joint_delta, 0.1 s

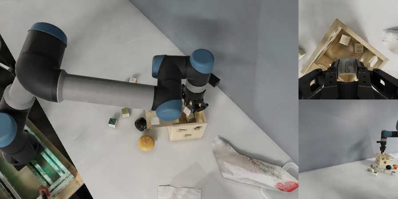R joints -230 -56 66 -100 -90 -45, 571 -468 168, 1 0 -100, -8 -100 0, 28. Camera 56 -717 1089, 39 36 -85, 68 -73 0

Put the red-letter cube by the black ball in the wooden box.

R500507526470500501484
